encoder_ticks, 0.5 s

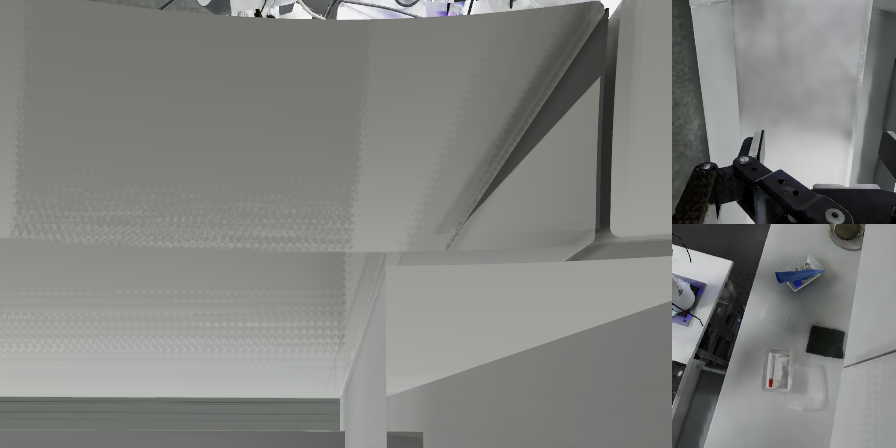R joints -42 25 -43 -139 80 116 -62, 432 177 -74, -6 70 -71, -4 71 71, 87. Camera 251 711 1371, 2 -22 -97, -100 -7 0
1571,2331,1562,467,2962,3372,1343,87

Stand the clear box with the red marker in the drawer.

1733,2013,1530,373,2563,3634,1555,86
